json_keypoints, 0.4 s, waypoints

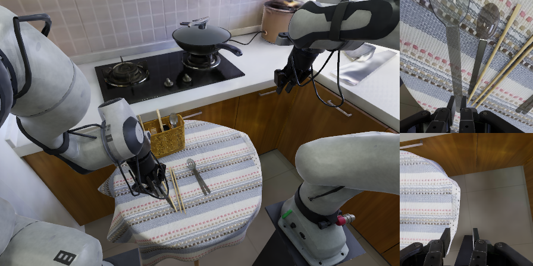R 349 -398 304, 15 8 -99, 1 -100 -8, 35. L 215 113 79, -30 -19 -93, 52 -85 1, 11. Camera -197 92 791, 65 -21 -73, -30 -95 0
{"right": {"points": [330.8, -407.1, 422.4, 348.5, -370.6, 306.2, 349.2, -425.3, 302.1]}, "left": {"points": [251.3, 135.9, 191.6, 223.2, 100.1, 79.5, 207.2, 126.5, 79.4]}}

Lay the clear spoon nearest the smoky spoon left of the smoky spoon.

{"right": {"points": [330.8, -407.4, 422.4, 348.4, -370.9, 306.2, 349.1, -425.4, 302.0]}, "left": {"points": [243.2, 179.8, 166.2, 212.6, 150.4, 53.4, 202.3, 168.0, 53.5]}}
